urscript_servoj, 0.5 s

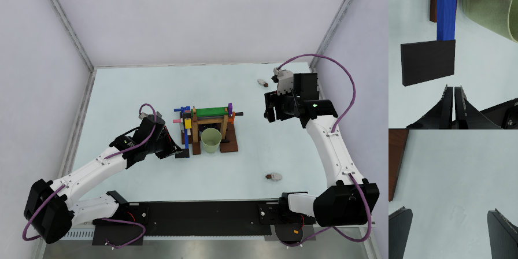R joints 3 72 68 -44 -12 -11, 318 -262 210, 65 24 -72, 32 -95 -3, 59. L joints -39 63 42 -27 2 -58, 212 89 132, 50 -46 -74, 14 -79 59, 0. Camera -185 7 961, 50 2 -87, 0 -100 -3
servoj([0.0505, 1.2557, 1.1882, -0.7737, -0.2056, -0.1835]) # right
rq_move(80) # right
servoj([-0.6728, 1.1068, 0.7379, -0.4631, 0.0341, -1.0114]) # left
rq_move(255) # left

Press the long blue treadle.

servoj([-0.0149, 1.1644, 1.0455, -0.6956, -0.1403, -0.1364]) # right
rq_move(77) # right
servoj([-0.6782, 1.0933, 0.6600, -0.3527, 0.0001, -1.0315]) # left
